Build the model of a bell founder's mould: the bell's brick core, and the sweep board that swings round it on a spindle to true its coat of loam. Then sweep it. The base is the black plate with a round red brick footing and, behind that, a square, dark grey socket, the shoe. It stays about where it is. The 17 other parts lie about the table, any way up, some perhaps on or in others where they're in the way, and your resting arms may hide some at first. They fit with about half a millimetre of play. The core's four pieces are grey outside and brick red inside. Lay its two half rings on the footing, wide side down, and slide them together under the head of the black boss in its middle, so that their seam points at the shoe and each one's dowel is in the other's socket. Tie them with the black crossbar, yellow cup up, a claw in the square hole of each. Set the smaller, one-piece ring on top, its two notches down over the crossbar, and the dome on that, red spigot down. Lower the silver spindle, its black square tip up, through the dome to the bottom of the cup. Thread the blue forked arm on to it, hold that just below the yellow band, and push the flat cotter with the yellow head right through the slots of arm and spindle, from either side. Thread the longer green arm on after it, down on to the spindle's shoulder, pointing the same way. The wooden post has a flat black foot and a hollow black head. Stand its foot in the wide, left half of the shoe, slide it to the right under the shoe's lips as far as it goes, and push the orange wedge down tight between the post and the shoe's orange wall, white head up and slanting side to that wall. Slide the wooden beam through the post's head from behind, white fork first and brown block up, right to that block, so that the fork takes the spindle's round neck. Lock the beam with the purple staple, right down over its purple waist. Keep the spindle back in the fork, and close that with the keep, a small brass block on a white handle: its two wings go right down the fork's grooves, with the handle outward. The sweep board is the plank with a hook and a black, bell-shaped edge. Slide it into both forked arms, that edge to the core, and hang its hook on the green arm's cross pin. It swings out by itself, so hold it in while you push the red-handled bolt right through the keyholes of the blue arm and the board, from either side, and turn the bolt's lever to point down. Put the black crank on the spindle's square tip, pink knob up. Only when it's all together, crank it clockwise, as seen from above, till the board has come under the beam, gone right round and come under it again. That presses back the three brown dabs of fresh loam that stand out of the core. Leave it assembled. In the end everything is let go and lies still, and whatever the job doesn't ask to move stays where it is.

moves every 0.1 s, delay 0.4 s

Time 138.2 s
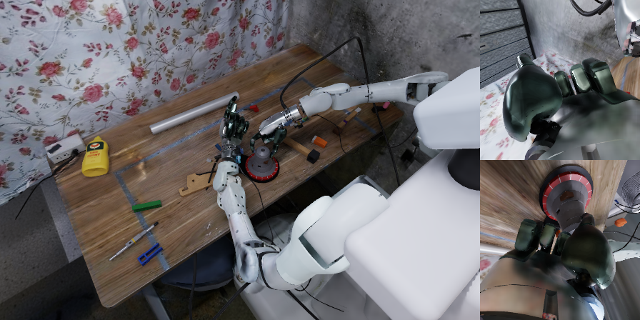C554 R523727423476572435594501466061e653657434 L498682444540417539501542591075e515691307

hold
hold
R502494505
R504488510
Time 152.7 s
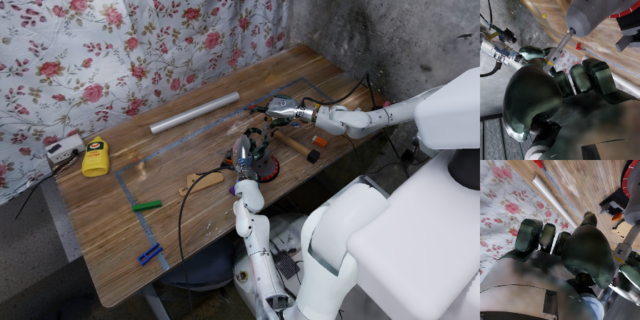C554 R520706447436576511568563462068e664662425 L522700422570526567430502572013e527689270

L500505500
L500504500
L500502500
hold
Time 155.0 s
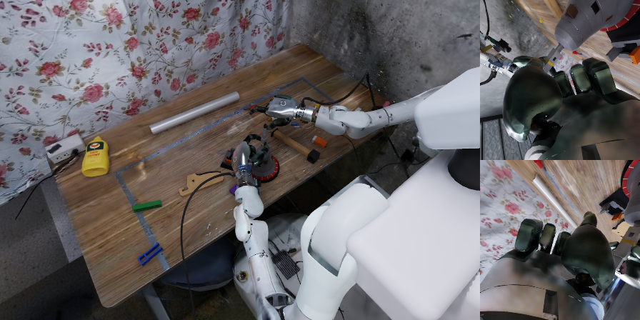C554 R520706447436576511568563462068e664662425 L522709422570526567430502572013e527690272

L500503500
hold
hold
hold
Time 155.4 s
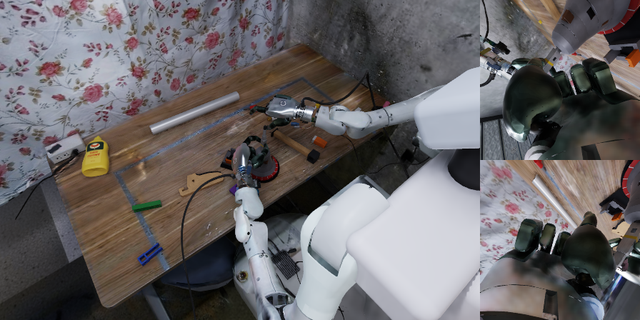C554 R520706447436576511568563462068e664662425 L522711422570526567430502572013e527690272

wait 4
L500501500500499500517
L500501500500499500517
L500501500500500500512
hold
hold
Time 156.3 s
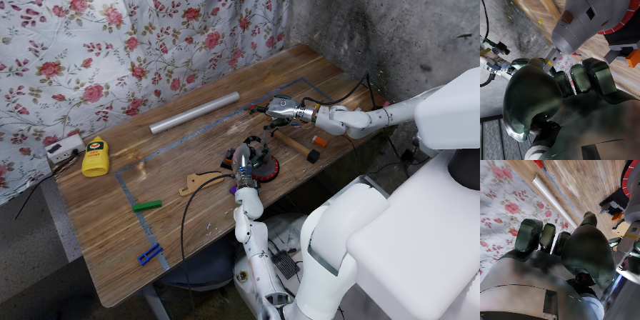C554 R520706447436576511568563462068e664662425 L522711422569526567430502571013e527691272

hold
hold
L495497495
L489495489
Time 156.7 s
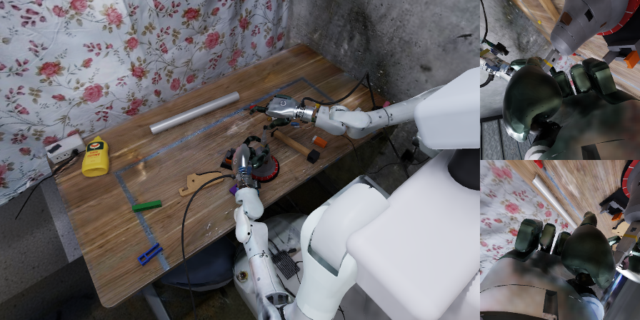C554 R520706447436576511568563462068e664662425 L522711422569526567430502571024e527690272

L480494481
L475493476
R503497501 L473494475497499503500
R507494501501501499500 L474496475494499506500
R520493509504503494500 L464501466487500514516
R530495515506504489500 L454505456482500520516
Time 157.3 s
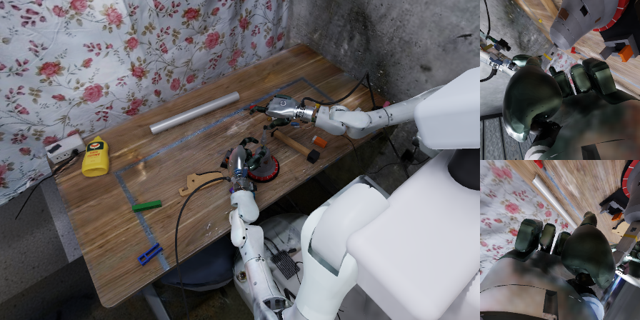C554 R520706447436576511568563462068e665661425 L515708415569526567430502572024e524686266

R540501525508506485467 L448507452479500524509
R543506530510508482467 L451510452478500524500e471450468
R544513532510508480487 L452512454478500524500e474451474
R543517531510508480500 L454514455478501524500
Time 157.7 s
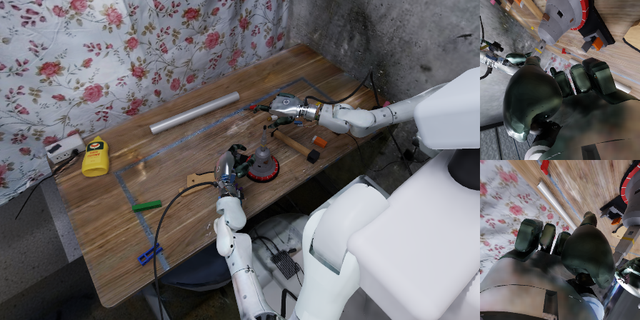C554 R530706452446582519573557462060e669656426 L500709401562551560430502571039e516675256

R543519533510508480500 L455515455478501524500
R543523534510508480500 L455515456478501524500
R543524536510508480500e501505497 L456515457478500523500
R543526535510508480500e500508496 L457516458478500523500
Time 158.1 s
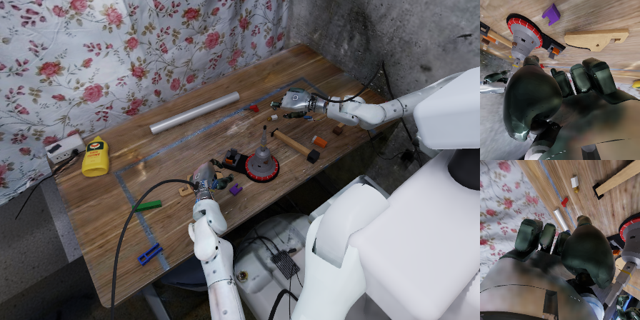C554 R547711466473589537582542461035e672650426 L482714384539584538430500571039e507659247

R542525536510508481500 L458518458478500523500
R542526537510508481500 L459520458478501522500
R542529536509508481500 L459522457478501522500
R541529536509508481500 L457524456478500522500
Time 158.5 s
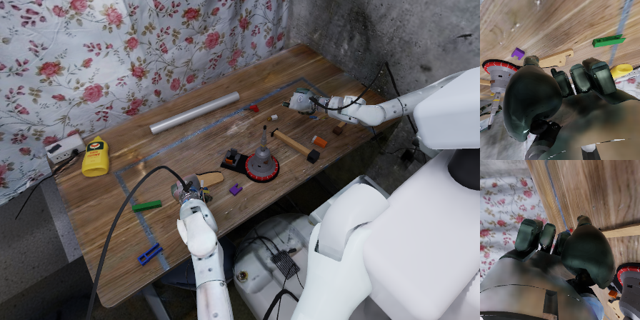C554 R562719478498587550586526457035e672651426 L465720369511599513431498572039e503649244

R536526533508507484500 L464527460481500519500
R532524529506506487500 L470528465483500516500
R525519523504504491500 L480524474488500510500e497508506
R519515518503503493500 L487519482493500505500e505516500
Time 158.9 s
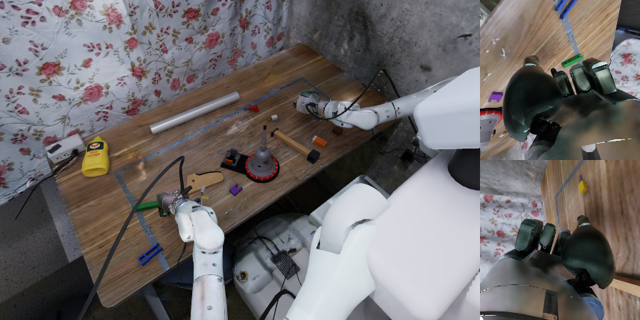C554 R577729492525576560586510451035e670655426 L447726353478596483432497573039e497641246

R510510512502502496500 L492510493
R506506507 L493504498
R503502504 L497501500e506510497
R501500502 Le506509497
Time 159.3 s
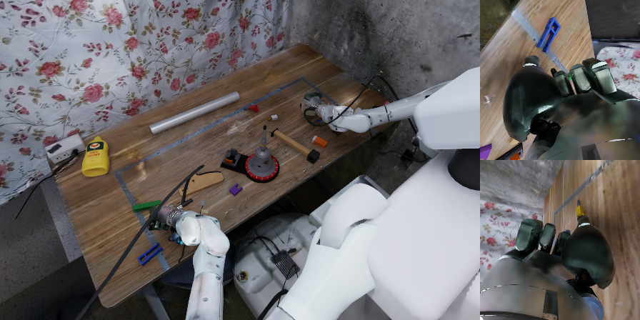C554 R587737501539567563584502446035e666659426 L438736342463587467433499574039e494640249

hold
L498498501
hold
hold
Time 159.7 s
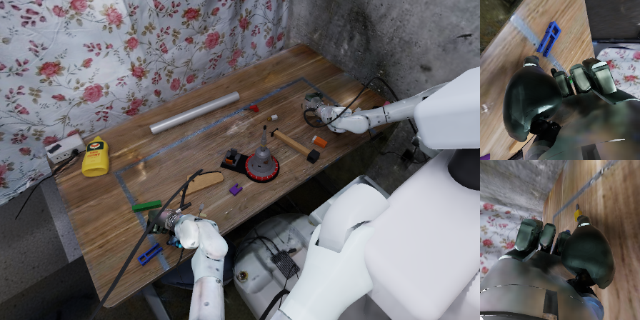C554 R589739503540566563584501445035e665660426 L437737341463587467432499574039e496643249

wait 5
R502506506501502499500 L496507497
R503513511502505499500 L493514495499499500500
R507517515502505499500 L491522492
R511518517501503499500 L490524492e508519500
R512514516 L491520492e511521498
R510511511 L495516494
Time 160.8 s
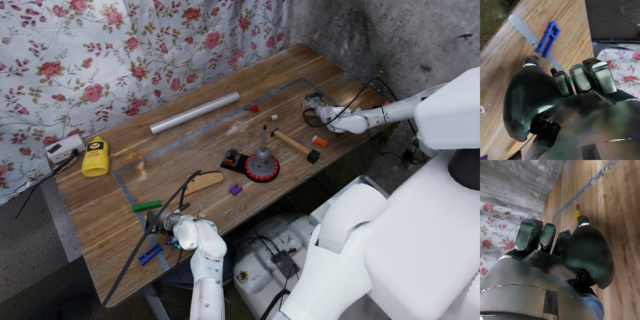C554 R588741505542565563582502443035e664661426 L435739340463587467432499573039e497646249

R507508507 L495510498
R505507504 L497508498
R502504502 L499505499
R501502500 L500502500
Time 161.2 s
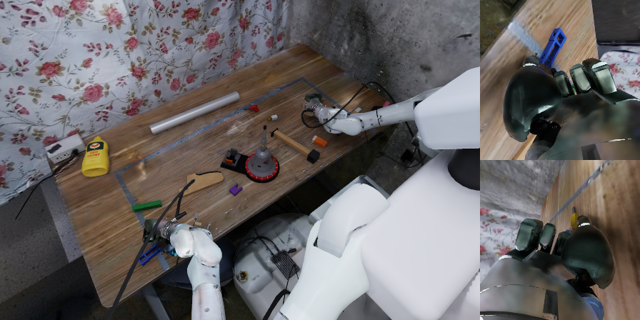C554 R592746511544564562581502441035e660665425 L432746337463587466431499573039e498650249

R500501499500500500464 L501501500500500500460
R500501499500500500464 L501501500500500500460e503504499
R500501499500500500488 L501501500500501500483
R500501499500500501488 L501501500500500500483
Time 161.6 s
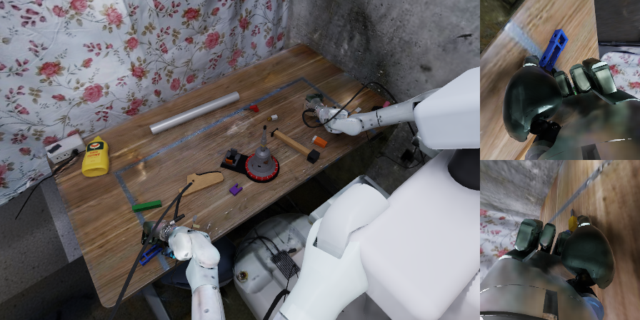C554 R593748512545564562581501441035e660665425 L431748337463587466431499573040e499652249

R500501499500500501488 L501501499500500500483
R500497499 L501497499
R500493499 L501493499
R500482500 L500483500
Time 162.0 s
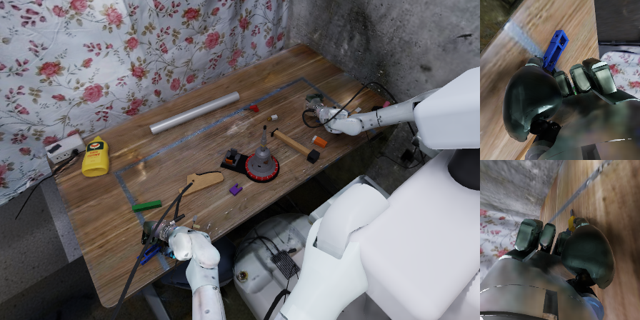C554 R593748512544564562580502441015e660665425 L431748337463586466431499573021e499652249

R500473501 L500475500
R497469502 L499471501
R496471501 L499472500
R497482501 L499483500e505498494
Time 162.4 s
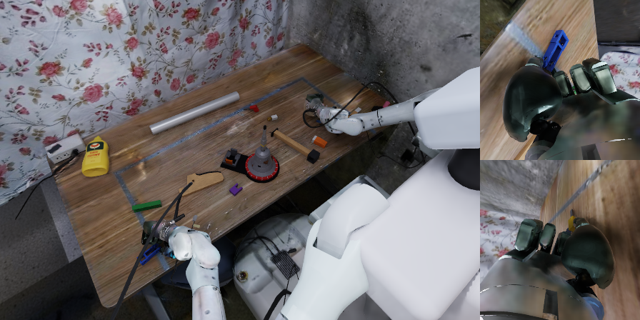C554 R594746511545565562580501441015e662663425 L431746336463587466431499573021e499651248

R498491502 L500493499e504502497
R499497500
R500498501 L499498501
R500498501
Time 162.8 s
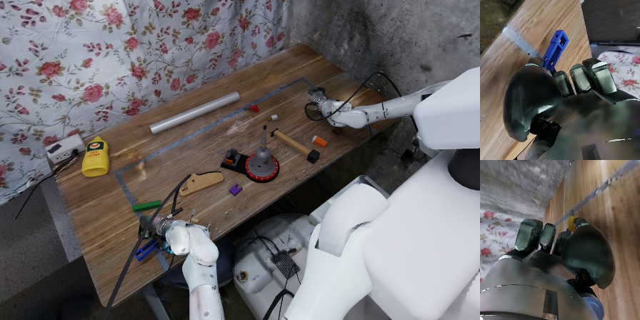C554 R593736512544564562580502441015e665659427 L431736337463586466432499573021e500647246

hold
hold
hold
hold
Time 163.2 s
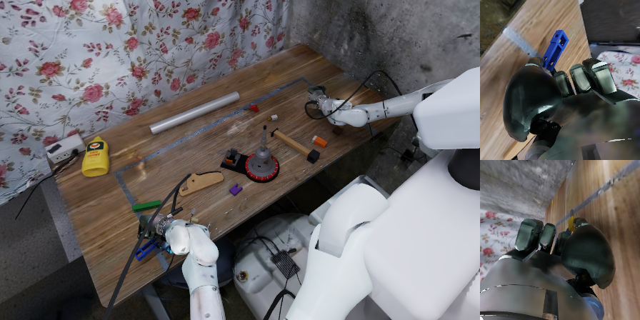C554 R593736512544565562581502441015e666657427 L431736337463586466432499573021e501648245

R500489499 L500497501
R500479499498500500490 L501495502
R496478493492500503490 L506492511501502498490
R492481487488500505490 L512492518502504497490
R485492475482500509490 L517490528503506496490
R479501467477501513490 L521489535503508495490
R475504463476501515490 L523488539503509495490
R472503463477502516490 L523489539504509495490e492506511
